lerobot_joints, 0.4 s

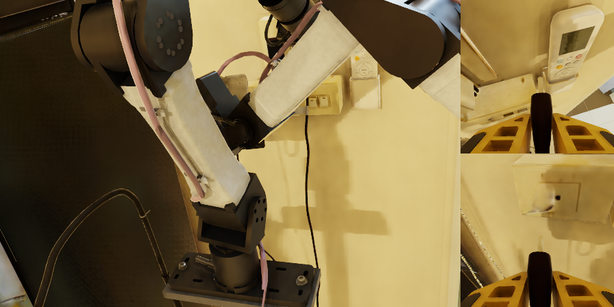R joints 72 134 92 11 54 27, 299 296 1367, 92 24 -30, 25 -97 -2, 15. L joints -11 69 61 -31 3 3, 354 131 1500, 75 -20 -63, -27 -96 -1, 15. Camera -403 -8 1687, 81 39 -44, 34 -92 -18
{"right_j1.pos": 72.5, "right_j2.pos": 133.6, "right_j3.pos": 92.1, "right_j4.pos": 10.9, "right_j5.pos": 54.1, "right_j6.pos": 26.8, "right_grip.pos": 16, "left_j1.pos": -11.3, "left_j2.pos": 69.1, "left_j3.pos": 60.7, "left_j4.pos": -30.6, "left_j5.pos": 3.4, "left_j6.pos": 2.9, "left_grip.pos": 16}

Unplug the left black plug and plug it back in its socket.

{"right_j1.pos": 70.7, "right_j2.pos": 145.6, "right_j3.pos": 116.8, "right_j4.pos": -7.7, "right_j5.pos": 62.7, "right_j6.pos": 33.2, "right_grip.pos": 0, "left_j1.pos": -11.6, "left_j2.pos": 69.4, "left_j3.pos": 59.8, "left_j4.pos": -29.5, "left_j5.pos": 3.2, "left_j6.pos": 2.5, "left_grip.pos": 0}
